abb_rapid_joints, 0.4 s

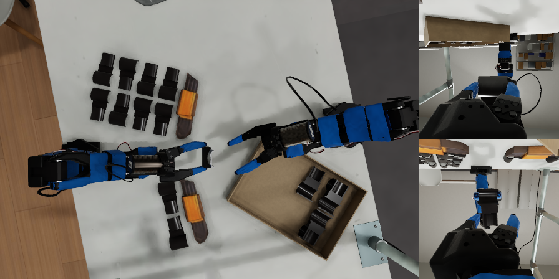R joints 0 -29 63 -24 93, -22 -41 144, -5 98 -18, -100 -5 -1, 49. L joints -1 -5 61 -48 91, -27 28 113, -12 -98 -15, 99 -13 4, 41. Camera 1 4 710, 2 0 -100, -14 -99 -1
T_ROB_R: MoveAbsJ [0.0,-28.6,62.6,-23.8,93.3], vmax, fine, tool0;
T_ROB_R: g_MoveTo 49.2;
T_ROB_L: MoveAbsJ [-0.8,-4.9,61.2,-47.7,90.8], vmax, fine, tool0;
T_ROB_L: g_MoveTo 41.0;

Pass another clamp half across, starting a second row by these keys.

T_ROB_R: MoveAbsJ [-22.8,-45.4,51.9,41.5,93.1], vmax, fine, tool0;
T_ROB_R: g_MoveTo 49.4;
T_ROB_L: MoveAbsJ [18.1,-20.8,50.7,8.8,80.8], vmax, fine, tool0;
T_ROB_L: g_MoveTo 18.5;
